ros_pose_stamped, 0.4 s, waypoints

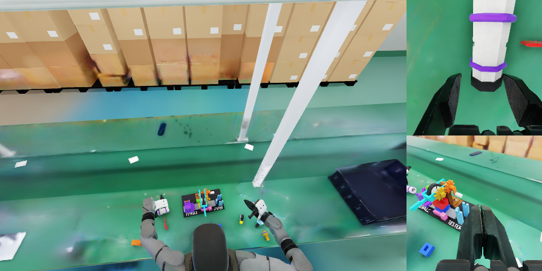R 259 -216 229, 79 56 -25, 58 -81 -1, 0. L 305 307 28, 3 -2 -100, -95 -30 -2, 49. Camera -47 25 1129, 66 -4 -75, -7 -100 -1
right_pose: {position: {x: 0.2593, y: -0.2158, z: 0.2292}, orientation: {x: -0.752, y: -0.238, z: -0.584, w: 0.189}}
right_gripper: {position: 0.0000}
left_pose: {position: {x: 0.3053, y: 0.3066, z: 0.0285}, orientation: {x: -0.805, y: 0.593, z: -0.018, w: 0.001}}
left_gripper: {position: 0.0493}

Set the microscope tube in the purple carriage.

right_pose: {position: {x: 0.2595, y: -0.2158, z: 0.2294}, orientation: {x: -0.752, y: -0.238, z: -0.584, w: 0.189}}
left_pose: {position: {x: 0.3011, y: 0.3083, z: 0.0209}, orientation: {x: -0.803, y: 0.595, z: -0.007, w: -0.001}}
left_gripper: {position: 0.0000}
